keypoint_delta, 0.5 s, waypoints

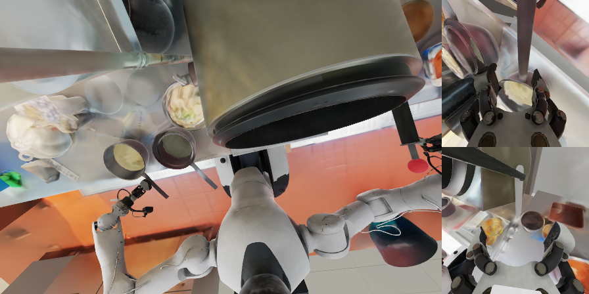R 536 553 -146, -69 27 67, 70 1 71, 121. L -461 821 -621, 44 86 25, -58 48 -65, 66. Camera 956, -7 90 -42, 100 7 0

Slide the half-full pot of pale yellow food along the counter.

L513552501509494502498504489
